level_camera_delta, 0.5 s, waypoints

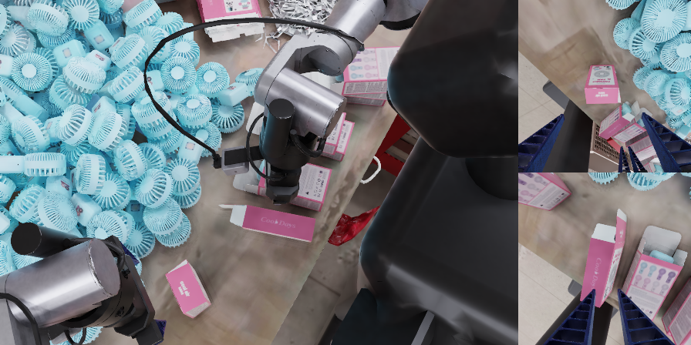R 32 963 280, -15 96 -23, -2 23 97, 31. L -176 861 89, 12 99 6, -46 0 89, 103. Camera 1113, 0 95 32, 100 0 0

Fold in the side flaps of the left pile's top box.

R502551467529522462549 L500500500500500500501
